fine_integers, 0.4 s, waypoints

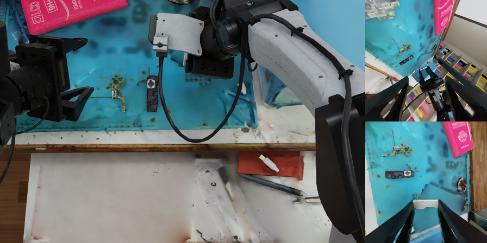R 411 -37 70, 27 36 -89, 96 -7 26, 45. L 351 131 138, 59 -55 -60, 74 6 67, 72. Camera -3 13 858, 35 -4 -94, -2 -100 3
41060,-3690,6971,-21378,-20874,-7056,4535,35140,13089,13807,16923,14275,1314,7170

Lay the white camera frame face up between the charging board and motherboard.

37615,-3658,12000,-19153,-13439,-12345,3844,32962,7254,15068,16161,6902,625,6610
